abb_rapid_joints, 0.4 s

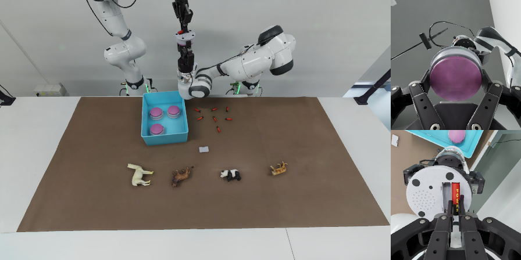R joints 34 -17 14 -89 9 75 113, 238 -47 503, -2 8 -100, -88 -48 -2, 10. L joints 4 50 -68 -127 -115 51 -146, 262 -45 477, 0 0 100, -92 -38 0, 80. Camera 1052 -27 891, -58 3 -81, 2 100 2
T_ROB_R: MoveAbsJ [33.8,-17.4,14.1,-89.0,8.8,74.9,113.0], vmax, fine, tool0;
T_ROB_R: g_MoveTo 9.5;
T_ROB_L: MoveAbsJ [4.2,50.2,-67.8,-127.1,-115.0,51.4,-146.5], vmax, fine, tool0;
T_ROB_L: g_MoveTo 79.9;

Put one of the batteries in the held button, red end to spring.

T_ROB_R: MoveAbsJ [33.6,-17.4,14.1,-89.1,9.0,74.9,112.9], vmax, fine, tool0;
T_ROB_R: g_MoveTo 22.9;
T_ROB_L: g_MoveTo 39.5;
